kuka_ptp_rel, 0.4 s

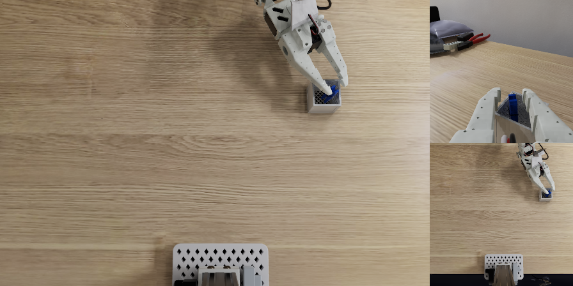R joints -29 37 42 -77 92, 264 155 57, 87 49 -3, 49 -87 -1, 19. Camera 463 3 648, -18 -2 -98, -4 100 -1

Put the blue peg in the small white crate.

PTP_REL {A1 -0.09, A2 -22.56, A3 10.38, A4 16.45, A5 -0.01}
GRIP(21.9)
